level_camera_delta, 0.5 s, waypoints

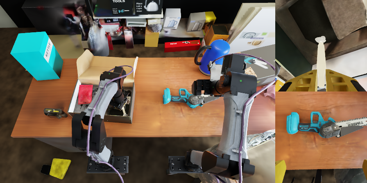R 292 618 358, 0 89 45, 100 2 -2, 93. L -104 784 357, 7 100 -5, 51 0 86, 6. Camera 923, -2 87 49, 100 2 0

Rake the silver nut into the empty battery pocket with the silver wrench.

R500500500500500500500 L511496496498467500494
